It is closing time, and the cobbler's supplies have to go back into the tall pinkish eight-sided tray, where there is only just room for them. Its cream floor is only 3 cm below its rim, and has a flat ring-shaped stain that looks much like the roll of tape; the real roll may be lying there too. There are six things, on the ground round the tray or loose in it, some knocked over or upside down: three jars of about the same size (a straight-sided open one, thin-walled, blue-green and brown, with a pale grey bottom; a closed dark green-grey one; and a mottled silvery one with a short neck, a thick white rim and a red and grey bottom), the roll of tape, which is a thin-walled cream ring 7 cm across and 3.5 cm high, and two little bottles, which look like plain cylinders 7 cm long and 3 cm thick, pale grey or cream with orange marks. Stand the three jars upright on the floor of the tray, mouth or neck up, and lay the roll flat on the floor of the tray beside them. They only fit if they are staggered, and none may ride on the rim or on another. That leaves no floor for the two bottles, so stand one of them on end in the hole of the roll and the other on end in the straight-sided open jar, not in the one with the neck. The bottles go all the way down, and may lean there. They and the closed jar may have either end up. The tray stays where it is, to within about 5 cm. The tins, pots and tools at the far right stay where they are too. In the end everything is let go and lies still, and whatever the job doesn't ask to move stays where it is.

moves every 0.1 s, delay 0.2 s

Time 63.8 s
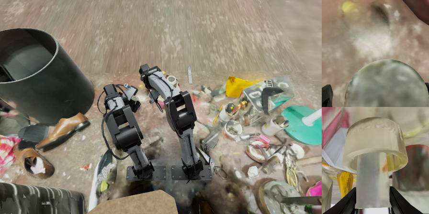C561 R515698385555577532449501586032 L458715379531576557587501450090

R499505502 L505508496
R500505502 L505508495
R500505502 L505508495
R500505501 L505508494
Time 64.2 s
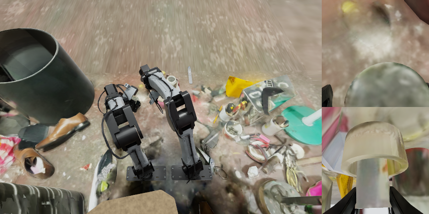C561 R514698385555577533449500586032 L458715380531576557587502451090

R500505501 L504507495
R501504500 L502504497
R501503500
R501503500
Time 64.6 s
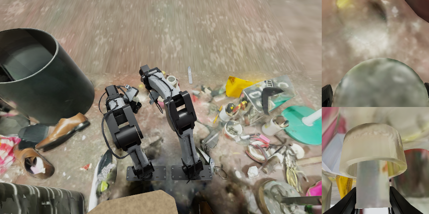C561 R514699386555577533449499586032 L459717378532577555587500451090

hold
hold
hold
R500501500500501500514 L501500500500500499460
R500501500500501500511 L500500500500500499460
